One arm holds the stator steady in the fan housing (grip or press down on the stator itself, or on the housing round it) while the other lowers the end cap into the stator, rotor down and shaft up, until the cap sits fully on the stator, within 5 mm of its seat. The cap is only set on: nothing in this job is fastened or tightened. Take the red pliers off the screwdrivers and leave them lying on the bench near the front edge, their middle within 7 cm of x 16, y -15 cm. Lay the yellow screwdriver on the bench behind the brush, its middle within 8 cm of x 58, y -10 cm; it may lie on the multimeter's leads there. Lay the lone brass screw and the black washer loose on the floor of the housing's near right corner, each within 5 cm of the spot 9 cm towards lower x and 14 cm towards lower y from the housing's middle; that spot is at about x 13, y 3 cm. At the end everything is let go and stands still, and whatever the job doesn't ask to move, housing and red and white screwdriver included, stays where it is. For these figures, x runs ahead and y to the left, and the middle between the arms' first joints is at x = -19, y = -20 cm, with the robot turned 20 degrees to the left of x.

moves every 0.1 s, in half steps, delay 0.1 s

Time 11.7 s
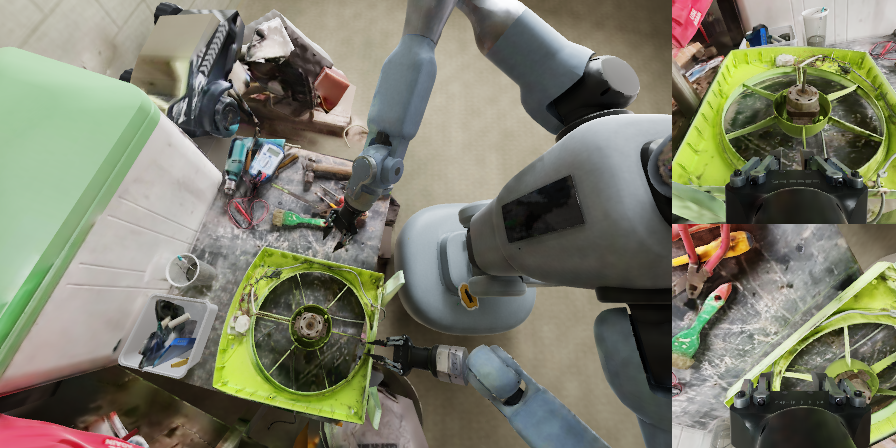C574 R492697293462584460553485417049e545588397 L518696222420560505520519596024e632619154

R519542610540534464500 L522490498
R517548614540534464500 L504494500
R517548604536530466500 L498496506
R511542596532528472500 L498496506
R505530572522520480500 L498496506
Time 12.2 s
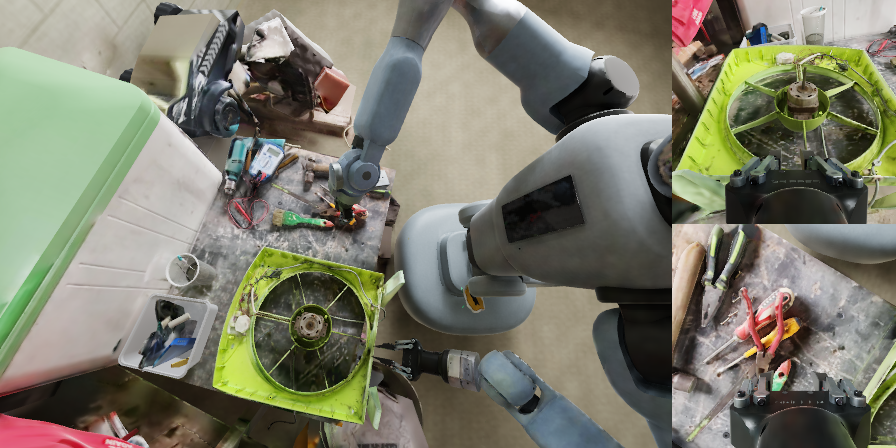C574 R499707320488599500524502403049e540584389 L522695220421561505521518596024e636612154

R505524554516514486500 L496496506
R504514530510508492500e490494482 L498496506
R502508512e494492488
R500502508
R500502508
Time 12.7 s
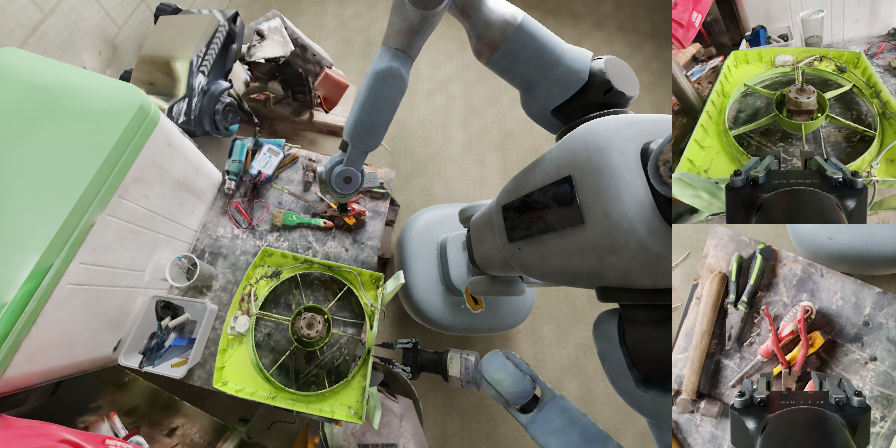C574 R500711328497599510515510402049e537583384 L521694221421561506521518596024e635612154

R502502506
R502502506
R500500504
hold
hold
